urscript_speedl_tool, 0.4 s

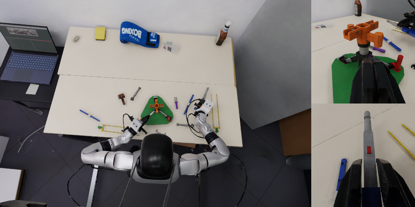R 299 1013 368, 28 48 83, 88 23 -43, 18. L -27 956 260, 70 10 71, 71 0 -70, 0. Camera 1079, 1 94 33, 100 -1 0

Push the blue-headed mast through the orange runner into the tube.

speedl(in_tool([0.086, -0.153, -0.054, 0.58, 0.32, -0.23]), a=5) # right
rq_move(255) # right
speedl(in_tool([0.000, 0.000, 0.000, 0.00, 0.00, 0.00]), a=5) # left
rq_move(255) # left
